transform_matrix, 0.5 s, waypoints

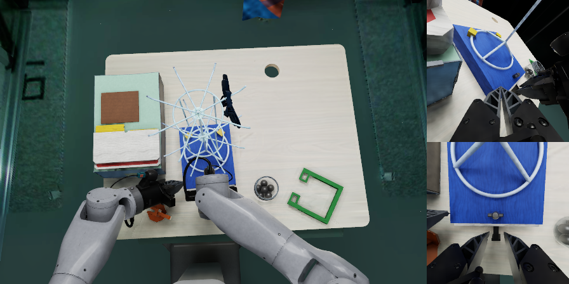R 261 -37 42, 12 1 -99, 5 -100 0, 27. L 289 45 56, 31 -75 -59, -50 -65 56, 0. Camera 149 -38 1163, 23 -1 -97, -5 -100 0
right matrix: 0.992 0.051 0.117 0.261 0.050 -0.999 0.008 -0.037 0.118 -0.002 -0.993 0.042; gripper: 0.027
left matrix: 0.805 -0.504 0.313 0.289 -0.118 -0.654 -0.747 0.045 0.581 0.564 -0.586 0.056; gripper: 0.000

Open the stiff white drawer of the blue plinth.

right matrix: 0.992 0.052 0.119 0.263 0.052 -0.999 0.009 -0.036 0.119 -0.003 -0.993 0.025
left matrix: 0.802 -0.507 0.314 0.289 -0.121 -0.654 -0.747 0.046 0.584 0.561 -0.586 0.050
